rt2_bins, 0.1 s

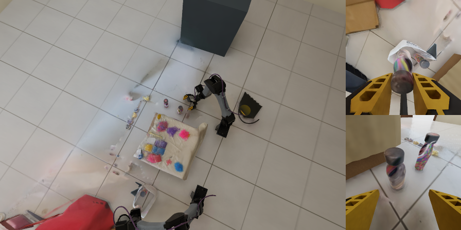R 359 -384 -123, 63 64 -44, 73 -68 5, 92. L 363 538 61, 13 8 -99, 53 -85 0, 32. Camera 292 104 1285, 10 -24 -97, -92 -40 1

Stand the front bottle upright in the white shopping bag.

0 129 130 126 129 127 128 0 128 128 125 127 129 128 255
